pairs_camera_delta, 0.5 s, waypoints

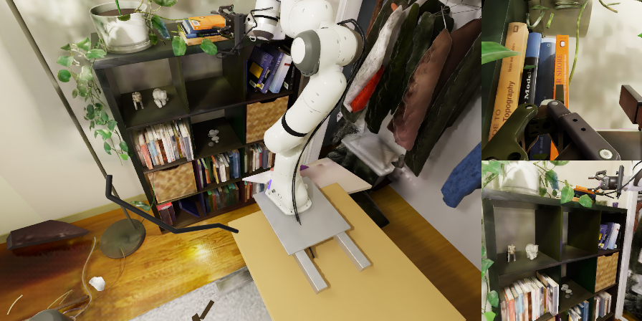R -124 -645 1191, -93 -27 27, 0 -71 -71, 60. Camera 1211, 0 -71 -70

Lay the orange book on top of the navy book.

position x=-11 y=-24 z=+22 rotation rx=-0.7 ry=+0.1 rz=+0.4 grip=-1
